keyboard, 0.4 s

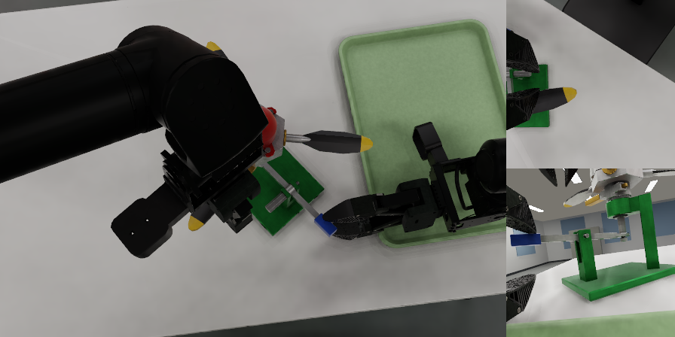R 112 1020 213, -98 8 -20, 11 99 -13, 51. L -38 876 205, 0 100 -1, -65 1 76, 20. Camera 1082, 0 96 29, 100 0 0

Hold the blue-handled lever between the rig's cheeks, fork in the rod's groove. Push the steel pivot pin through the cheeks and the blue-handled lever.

R> d11 r2 w4
